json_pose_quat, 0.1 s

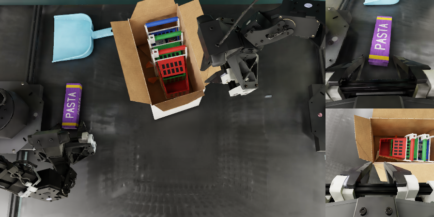R 59 -71 219, -13 52 -84, 96 27 1, 25. L -24 295 16, 84 11 -53, 13 -99 0, 62. Camera -165 8 802, 24 3 -97, 1 -100 -3
{"right": {"position": [0.059, -0.071, 0.219], "rotation": [0.219, -0.580, -0.765, -0.173], "gripper": 0.025}, "left": {"position": [-0.024, 0.295, 0.016], "rotation": [0.031, -0.873, -0.058, -0.483], "gripper": 0.062}}

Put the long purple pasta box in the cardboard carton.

{"right": {"rotation": [0.220, -0.581, -0.765, -0.174], "gripper": 0.026}, "left": {"position": [-0.023, 0.296, 0.015], "rotation": [0.034, -0.875, -0.057, -0.479], "gripper": 0.052}}
